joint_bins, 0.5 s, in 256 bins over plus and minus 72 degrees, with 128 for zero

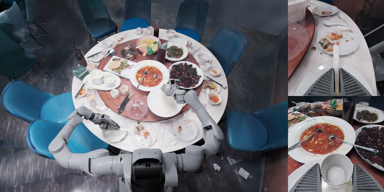R joints -35 -45 -27 -109 94 -61 -50, 673 -189 238, 70 14 -70, 20 -98 0, 78. L joints 43 73 50 -85 -29 -15 -73, 382 218 93, -11 -71 -70, -99 15 1, 11. Camera -164 17 1430, 54 -1 -84, -3 -100 0

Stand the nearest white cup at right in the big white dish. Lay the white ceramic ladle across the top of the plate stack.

129 125 125 128 129 131 129 156 128 128 128 129 128 128 128 10
